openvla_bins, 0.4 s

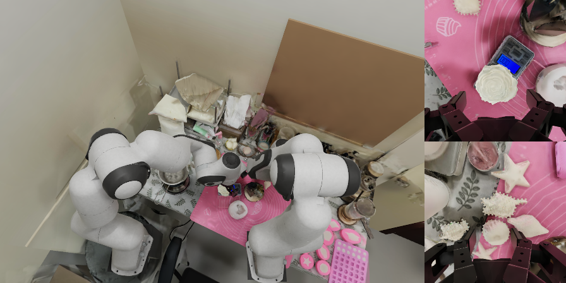R 286 164 1294, -2 46 89, -11 88 -46, 50. L 62 220 1207, -2 46 89, 60 72 -36, 85. Camera 1244, 2 -46 -89

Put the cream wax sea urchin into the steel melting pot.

128 129 132 128 128 128 151 128 133 138 128 126 122 255
